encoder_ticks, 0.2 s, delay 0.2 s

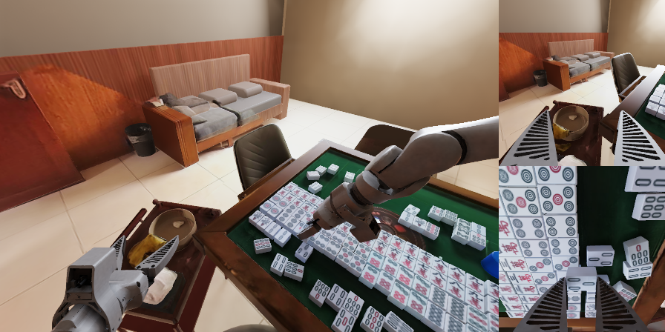R joints 76 -62 -151 -128 -82 32 11, 447 -157 43, 28 31 -91, -73 68 0, 50. L joints 128 -4 -9 -163 -4 17 -6, 343 269 141, 93 2 -37, 2 -100 -2, 118. Base. Camera 49 25 583, 81 0 -59, 0 -100 0
2914,1343,330,591,1113,2417,2175,50,3500,2001,1950,193,2000,2240,1983,118,0,0,2048

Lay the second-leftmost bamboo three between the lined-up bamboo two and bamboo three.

2887,1370,347,567,1148,2396,2231,40,3500,2001,1950,193,2000,2240,1983,118,0,0,2048
